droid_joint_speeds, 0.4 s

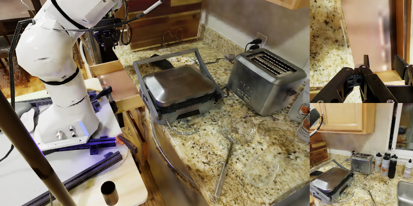R joints -16 48 75 -134 -68 128 27, 237 438 149, 3 3 -100, -98 18 -2, 41. Camera 38 -569 664, 31 67 -68, 91 -42 0

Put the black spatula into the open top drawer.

[-0.12, -0.01, 0.08, 0.01, 0.13, -0.03, -0.10, 0.50]
